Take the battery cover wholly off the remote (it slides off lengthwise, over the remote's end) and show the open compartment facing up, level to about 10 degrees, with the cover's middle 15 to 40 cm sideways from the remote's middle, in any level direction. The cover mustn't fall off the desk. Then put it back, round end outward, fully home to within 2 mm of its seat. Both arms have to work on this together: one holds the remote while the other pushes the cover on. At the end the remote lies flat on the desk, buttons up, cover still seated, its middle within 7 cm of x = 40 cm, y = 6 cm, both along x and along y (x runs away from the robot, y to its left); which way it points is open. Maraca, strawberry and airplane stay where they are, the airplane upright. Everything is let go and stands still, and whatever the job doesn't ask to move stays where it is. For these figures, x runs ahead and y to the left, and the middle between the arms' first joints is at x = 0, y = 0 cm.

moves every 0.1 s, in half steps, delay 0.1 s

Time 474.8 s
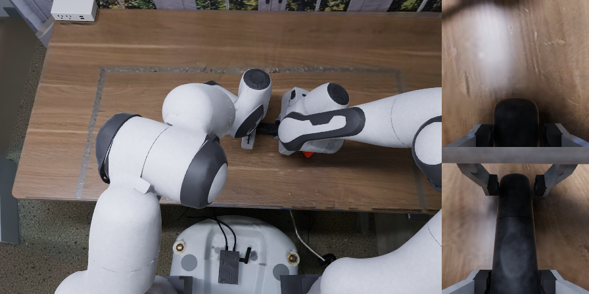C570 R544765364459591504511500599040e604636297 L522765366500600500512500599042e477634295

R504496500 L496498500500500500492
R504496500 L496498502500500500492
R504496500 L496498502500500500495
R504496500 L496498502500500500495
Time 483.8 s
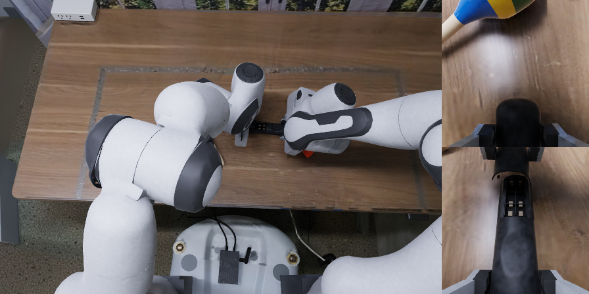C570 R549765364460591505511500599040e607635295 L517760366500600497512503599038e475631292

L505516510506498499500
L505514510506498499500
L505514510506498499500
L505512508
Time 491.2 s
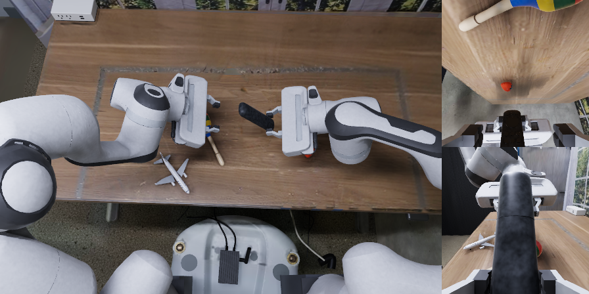C570 R531729353405532503504502600040e650669272 L498726356590544499501499600061e416624276

R431452468502496570500e509654489 L485434437503498438500
R435458469502496566500e497638494 L499436440503498440500
R441468473501496558500 L509440445503498446500
R450476476502498550500 L518444450504498451500e447532472
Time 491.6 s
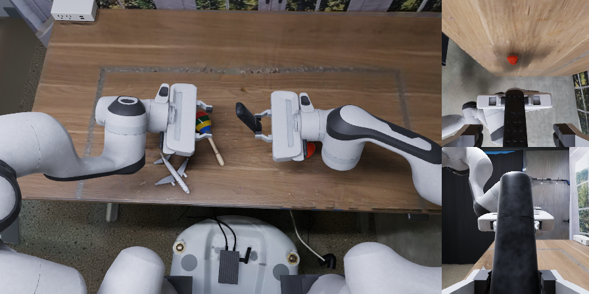C570 R522722348400505501501501600040e652686270 L494718349598518500500501600061e405629271

R465486485501498538500 L519456462505498465500e466520479
R469490487499500534500e487544511 L524464472504498472500
R475494488499500530500e489524515 L524468478504498476500
R477498488500498526500 L526470480504498476500
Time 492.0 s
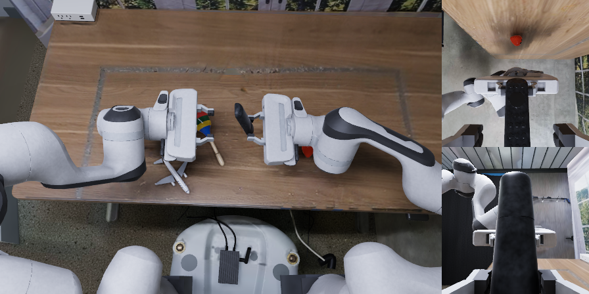C570 R517718345401488500500500600040e651696269 L496715345600503501499502600061e399633269

R475502488500496522500 L527472482504498476500
R471502488500496520500 L527474482504498476500
R469504491500498522500e484508529 L527476482504498478500
R469504493498498522500e483502534 L525476484506498477500
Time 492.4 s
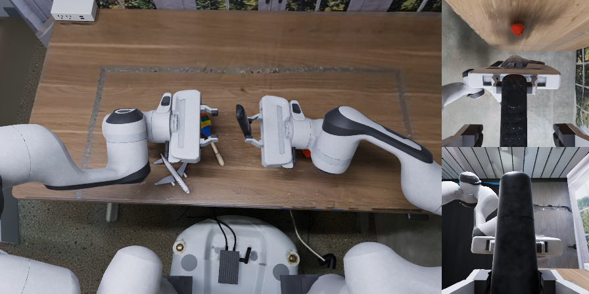C570 R515717343402481499499499600040e651697270 L499713344600495501499502600061e397636270

R476508496500498518500 L521480484504498482500
R482512502499498510500 L515482487505498488500
R488514505499498508500 L509484487505500490500
R490514505499498506500 L507486487505500494500
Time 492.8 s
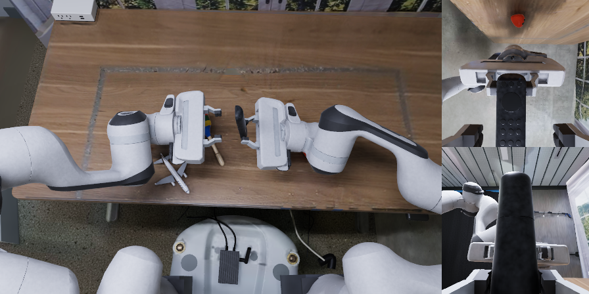C570 R513716342403475499499499600040e650697272 L501712344599489502498502600061e395640271

R492514505499498506500 L505486488505500494500
R490514503 L505486488505500494500
R490514503 L505488490504498496500
R492510503 L503492492
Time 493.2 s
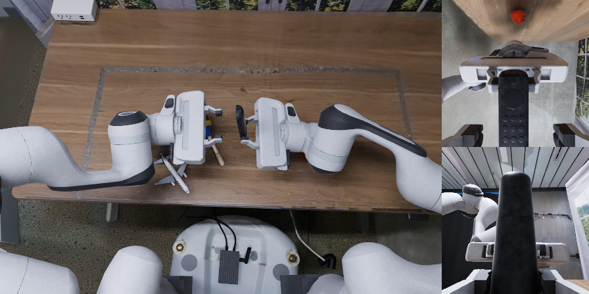C570 R513716342404473499499500600040e649697272 L501711343599487502498501600061e395640271

R496504500 L501494494
L498494496
L496496498
L496498498
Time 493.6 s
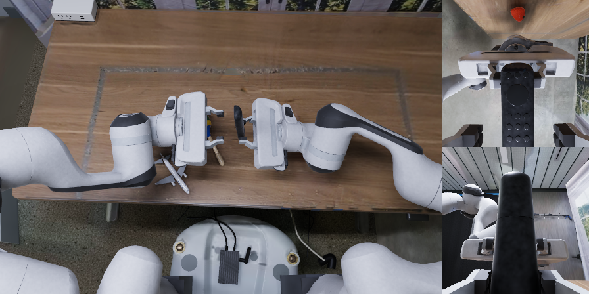C570 R511717343404472498498500600040e648698274 L502710343599486502498500600061e395640271

hold
hold
hold
hold
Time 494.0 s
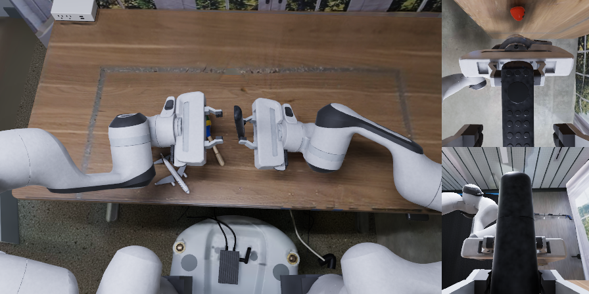C570 R512718343404472498498500600040e648697274 L501710342599486502498500600061e394640270

hold
hold
hold
hold
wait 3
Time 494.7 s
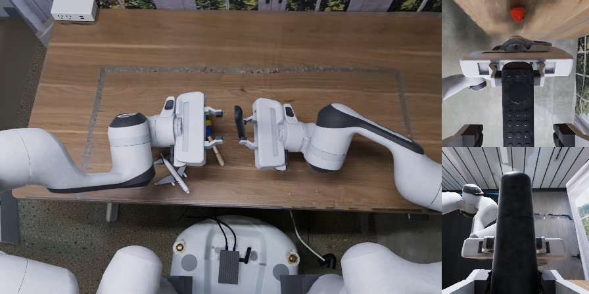C570 R512717343404472498498500600040e649697274 L501710342599486502498500600061e395639270

hold
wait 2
L520502502
L538502503
L538504503
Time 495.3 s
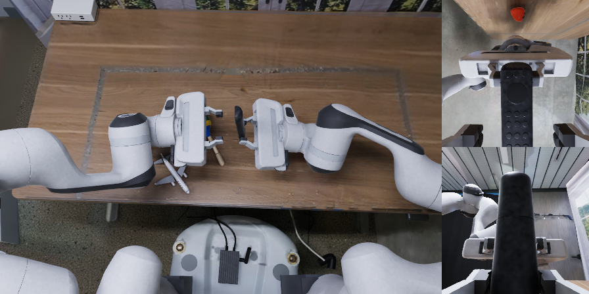C570 R512717342404472498498500600040e649697274 L502710342599486502498501600061e395639270

L543506504
L539508507
L535508509
L531508511
